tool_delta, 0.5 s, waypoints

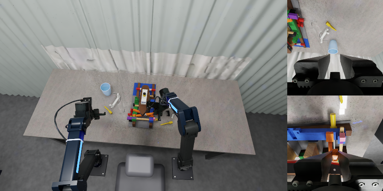R 76 1029 411, -43 90 -5, -10 -11 -99, 12. L -300 862 348, -5 82 57, -100 -1 -8, 24. Camera 1173, 0 88 47, 100 0 0

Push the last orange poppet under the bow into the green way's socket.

R495500505500500500488 L500500500500500500501
